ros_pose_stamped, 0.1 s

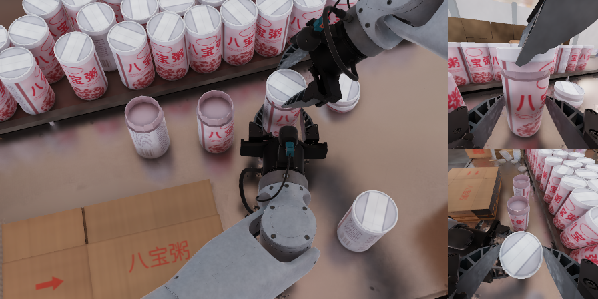R 501 -186 129, 11 62 -77, 98 -18 0, 64. L 497 -190 51, 93 -30 -22, -31 -95 1, 63. Camera 113 26 797, 41 -12 -90, -28 -96 0
right_pose: {position: {x: 0.5006, y: -0.1860, z: 0.1289}, orientation: {x: -0.722, y: -0.605, z: -0.258, w: 0.215}}
right_gripper: {position: 0.0637}
left_pose: {position: {x: 0.4971, y: -0.1900, z: 0.0511}, orientation: {x: 0.772, y: -0.120, z: 0.616, w: 0.100}}
left_gripper: {position: 0.0627}

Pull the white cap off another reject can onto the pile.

right_pose: {position: {x: 0.5013, y: -0.1830, z: 0.1472}, orientation: {x: -0.718, y: -0.607, z: -0.262, w: 0.218}}
right_gripper: {position: 0.0232}
left_pose: {position: {x: 0.4981, y: -0.1868, z: 0.0486}, orientation: {x: 0.774, y: -0.122, z: 0.614, w: 0.096}}
left_gripper: {position: 0.0826}
